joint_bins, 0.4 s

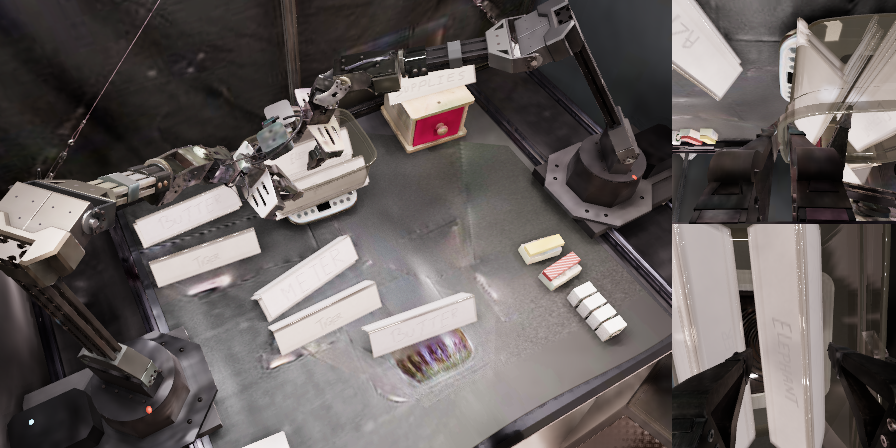R joints -31 37 -22 -1 53 -29, 311 40 82, 19 33 -93, 98 -4 18, 63. L joints 44 0 40 -64 33 95, 202 106 119, -5 -71 -70, 100 -7 -1, 3. Camera -388 331 928, 50 -26 -82, -46 -89 0

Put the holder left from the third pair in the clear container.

128 91 143 130 151 128 255 128 128 128 128 128 128 0
